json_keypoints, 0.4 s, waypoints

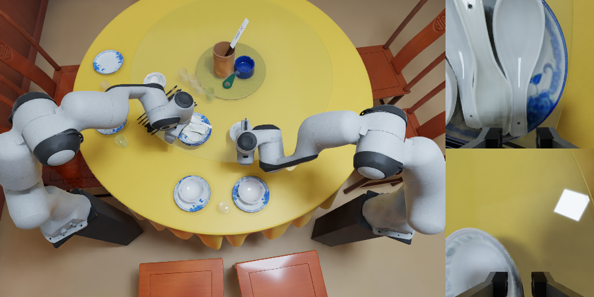R 299 -85 78, 38 -3 -92, -92 1 -38, 20. L 359 214 117, 10 22 -97, -91 42 0, 28. Camera -225 -5 1264, 39 2 -92, 1 -100 -1
{"right": {"points": [253.2, -81.7, 189.3, 317.5, -85.2, 86.1, 280.5, -84.9, 70.7]}, "left": {"points": [347.2, 187.7, 233.8, 337.4, 224.5, 117.5, 380.8, 204.2, 117.3]}}

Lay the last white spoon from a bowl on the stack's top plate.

{"right": {"points": [257.4, -71.5, 179.7, 313.9, -72.3, 73.4, 295.5, -71.9, 65.5]}, "left": {"points": [348.0, 188.1, 259.4, 337.9, 222.2, 142.4, 380.7, 202.9, 142.5]}}
